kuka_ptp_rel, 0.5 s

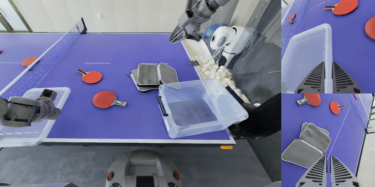R joints 71 -47 -127 -79 26 12 45, 718 -161 360, 47 39 -79, 69 40 61, 10. L joints 99 69 -34 -129 -91 55 52, 406 506 94, 50 36 -79, 3 -91 -40, 23. Base. Head 0 48. Camera 48 25 651, 66 -1 -75, 0 -100 0

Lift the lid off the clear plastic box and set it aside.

R: GRIP(10.7)
L: GRIP(0.0)
SET_base({forward 25.0, left 3.8, turn_left -0.12})
